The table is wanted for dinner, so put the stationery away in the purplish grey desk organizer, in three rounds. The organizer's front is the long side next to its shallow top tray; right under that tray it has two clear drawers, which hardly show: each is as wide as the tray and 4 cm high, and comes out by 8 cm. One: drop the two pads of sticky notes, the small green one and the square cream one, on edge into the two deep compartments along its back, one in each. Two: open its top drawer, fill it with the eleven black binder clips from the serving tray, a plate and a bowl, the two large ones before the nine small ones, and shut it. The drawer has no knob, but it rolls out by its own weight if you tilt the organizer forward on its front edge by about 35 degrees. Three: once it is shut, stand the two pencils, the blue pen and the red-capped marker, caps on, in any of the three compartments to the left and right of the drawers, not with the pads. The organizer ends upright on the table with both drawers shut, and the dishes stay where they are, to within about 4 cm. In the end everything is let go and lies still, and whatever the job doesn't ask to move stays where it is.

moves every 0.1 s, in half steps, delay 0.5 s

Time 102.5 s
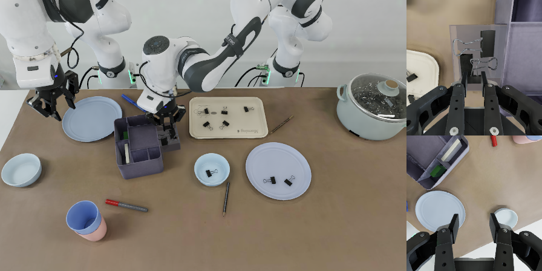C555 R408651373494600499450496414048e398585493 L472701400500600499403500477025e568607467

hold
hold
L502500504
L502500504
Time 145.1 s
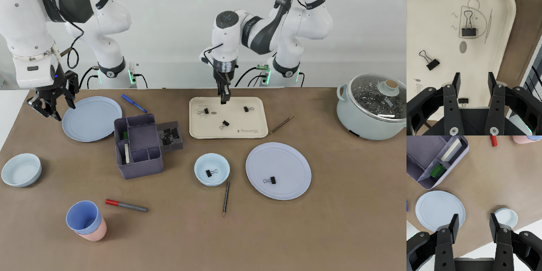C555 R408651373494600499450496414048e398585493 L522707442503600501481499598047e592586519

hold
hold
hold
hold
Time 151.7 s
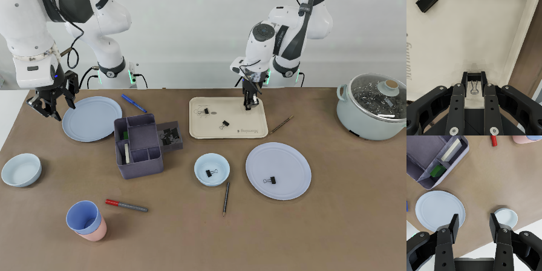C555 R408651373494600499450496414048e398585493 L548716440500600500480500598024e597586527

L339470374508494496490
L337474370508492496490
L335476368508492498490
L331484365506492498490
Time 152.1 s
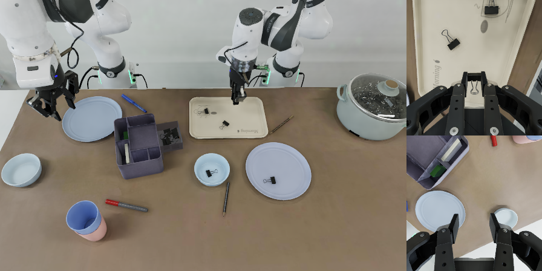C555 R408651373494600499450496414048e398585493 L531700433498600497481503598024e595586523

L329490367506492498490
L333510371506490498490
L339528376504490500490
L370552391504490500490
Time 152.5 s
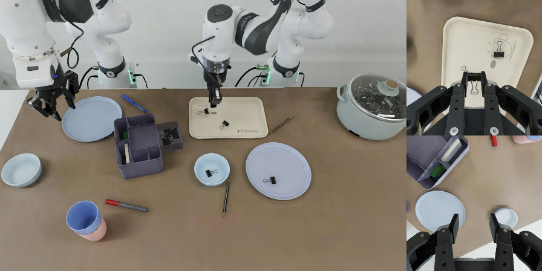C555 R408651373494600499450496414048e398585493 L509692420499600497481502598024e588587504

L400568404504490498490
L441578424502490498490
L468578439500490498490
L488570451498490498490
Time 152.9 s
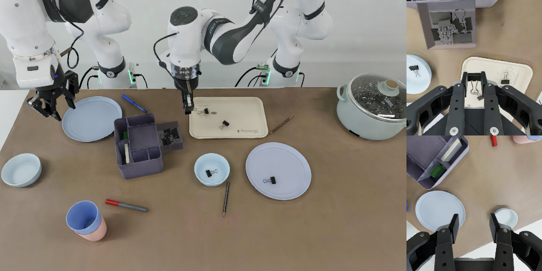C555 R408651373494600499450496414048e398585493 L487686407500600499481501598024e579595482

L498562458496490498490
L498546460494490498490
L497538462494490498490
L491534464494490500490
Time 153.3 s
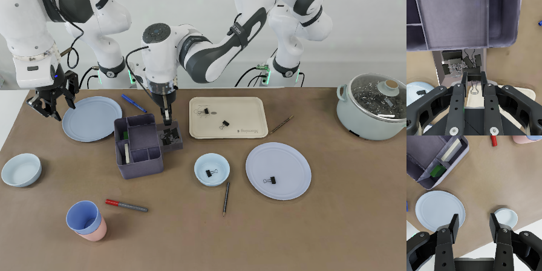C555 R408651373494600499450496414048e398585493 L472692399499600502481498598024e569606468

L485534465494490500490
L481536465494490500490
L477538467494490500490
L479538463494490500490
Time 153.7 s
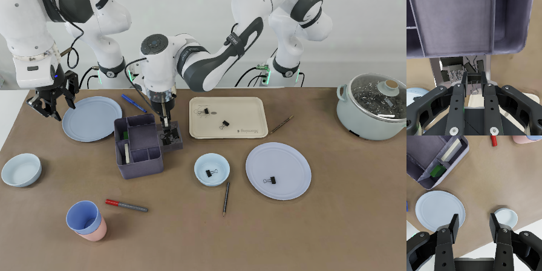C555 R408651373494600499450496414048e398585493 L472697398500600503480497598024e568609465

L486536459494490500490
L490536458494492500490
L492534456494492500490
L494534458494492500490
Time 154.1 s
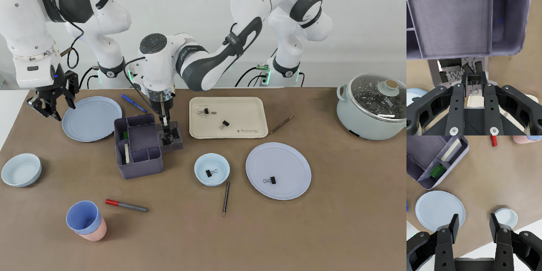C555 R408651373494600499450496414048e398585493 L471697399500600503480497598024e567609466

L494534458494490500490
L493532466498492500490
L493528478
L494518490
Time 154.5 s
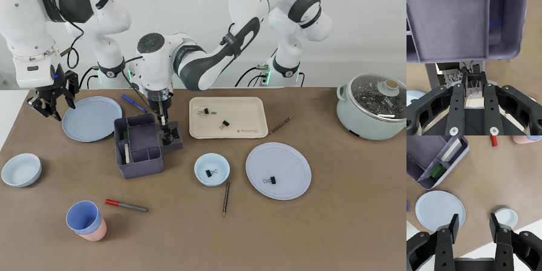C555 R408651373494600499450496414048e398585493 L469697399500600502480498598024e566610465

L496506496
L500496502
L502490504
L504490506
